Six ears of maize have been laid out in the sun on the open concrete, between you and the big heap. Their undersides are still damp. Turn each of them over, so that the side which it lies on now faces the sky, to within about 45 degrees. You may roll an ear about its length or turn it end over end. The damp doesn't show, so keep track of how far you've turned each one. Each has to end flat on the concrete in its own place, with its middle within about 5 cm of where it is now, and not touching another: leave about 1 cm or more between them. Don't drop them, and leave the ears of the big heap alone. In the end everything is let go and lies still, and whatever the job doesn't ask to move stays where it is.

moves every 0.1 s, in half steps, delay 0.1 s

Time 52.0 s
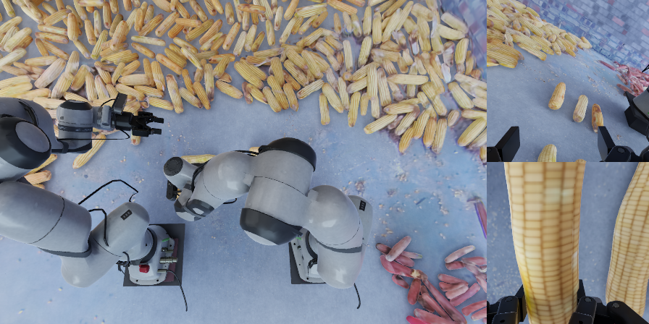C571 R455779305515599495498505600045e519626279 L422728368596529500515451414077e377617293

R480552506512498473490 L470522483498506496500
R484550518510500483490 L478522482498506496500
R490540525507502489490 L484520483498508498500
R497530528505504493490 L488520483498508498500
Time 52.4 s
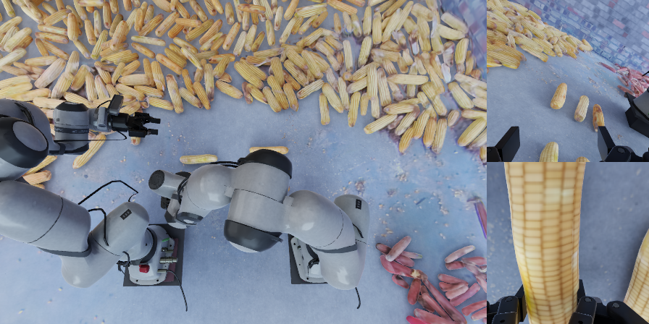C571 R452787303524597499495503600045e511634277 L419729368596528501515451414077e376618293

R498520524506504495490 L490518483498508498500
R500514520506504495490 L490518483498508498500
R498508518506502497490 L490520483498508498500
R498506518506502497490 L493518487498506498500
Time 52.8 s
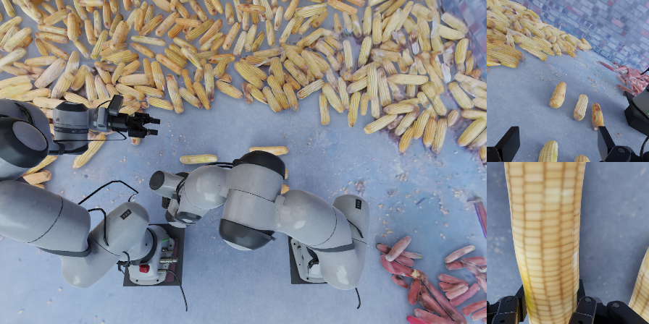C571 R452791304525597499495503600045e509637277 L419730367596529499514451414077e375619294

R498504518506502497490 L493512493
R498506516506504497490 L498506496
R498504516506504497525
R498502516506504497525
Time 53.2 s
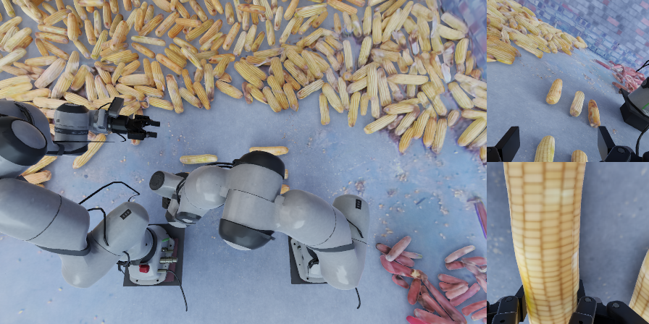C571 R452791304525597499495502600048e509638277 L418732366596527497512450414077e373620295

R498498516506504497525
R500494516506502497518
R493466515506502497509
R487438515506502497500
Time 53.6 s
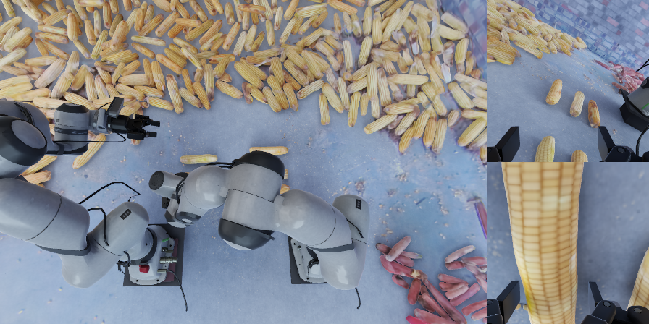C571 R451791304525597499495502600070e509637277 L418732366596527497512450414077e373620295

R483410512504504496500
R491418509504504496500
R511418507503504494500
R531424505503502494500
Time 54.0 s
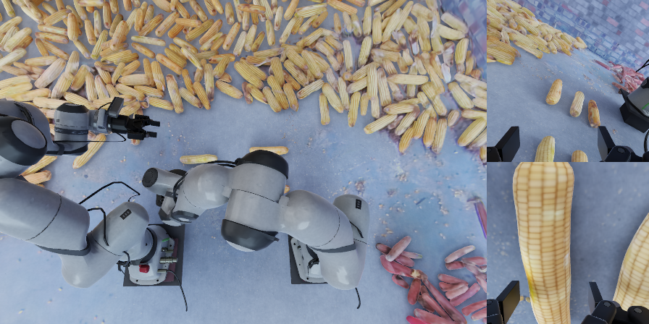C571 R447782305524597500495502600070e511634276 L418732367596527497512450414077e373620295

R563434506503502492510
R591440509503500490510
R612446512503500488507
R624448512503500488500 L504500498
